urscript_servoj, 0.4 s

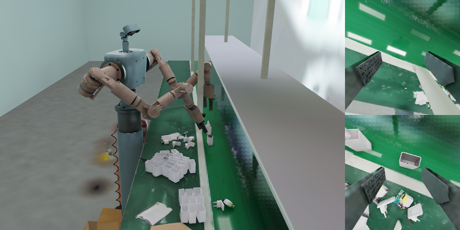R joints -42 108 45 -69 15 87 12, 495 67 100, 38 25 -89, 63 -77 5, 67. L joints -128 -106 85 -105 24 137 -29, 440 422 130, 6 0 -100, 66 -75 4, 82. Camera 942 -1739 873, -32 88 -34, 94 34 0
servoj([-0.7304, 1.8862, 0.7837, -1.1982, 0.2682, 1.5268, 0.2098]) # right
rq_move(46) # right
servoj([-2.2414, -1.8515, 1.4863, -1.8242, 0.4214, 2.3891, -0.5033]) # left
rq_move(1) # left

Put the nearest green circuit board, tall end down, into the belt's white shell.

servoj([-0.7040, 1.8031, 0.6649, -1.3344, 0.5064, 1.6698, -0.0940]) # right
rq_move(50) # right
